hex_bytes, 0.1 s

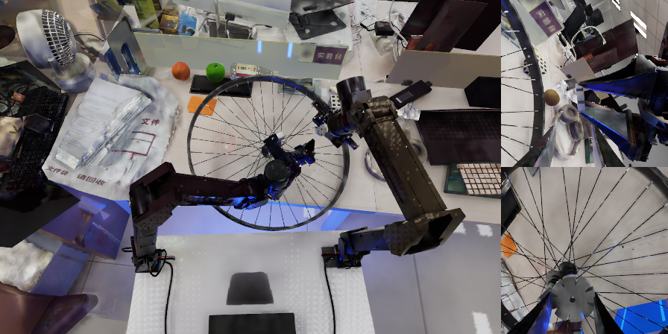R 199 667 478, -22 87 44, 70 46 -55, 37. L 157 676 436, 58 8 81, 43 -87 -23, 32. Camera 896, -1 88 47, 100 1 0

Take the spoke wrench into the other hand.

800800800800800800FFF7FE819874800800800A26
